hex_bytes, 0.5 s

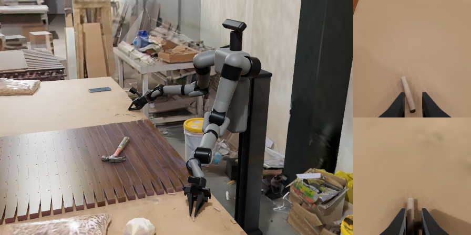R -300 814 2399, -81 57 16, 20 0 98, 13. L 60 811 1210, -20 57 -80, -97 1 24, 14. Camera 826, 0 34 94, 100 0 0

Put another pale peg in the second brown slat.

7E97F27B97F97FF7FED8782380081C7FF800800D75
